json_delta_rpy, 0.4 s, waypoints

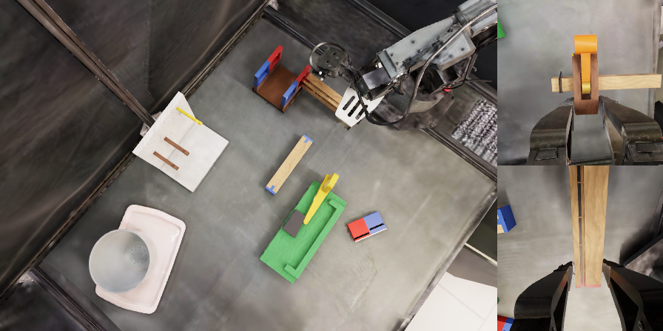R 75 -307 77, -1 -1 -100, 0 -100 1, 28. L -180 153 126, 1 -6 -100, -99 15 -1, 24. Camera 97 35 766, 12 -14 -98, -77 -64 0

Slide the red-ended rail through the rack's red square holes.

{"right": {"position": {"x": -2.0, "y": 1.1, "z": 4.2}, "rotation": {"roll": 0.5, "pitch": 0.0, "yaw": 1.7}, "grip": 0.66}, "left": {"position": {"x": 0.0, "y": 0.2, "z": 0.0}, "grip": 0.00}}
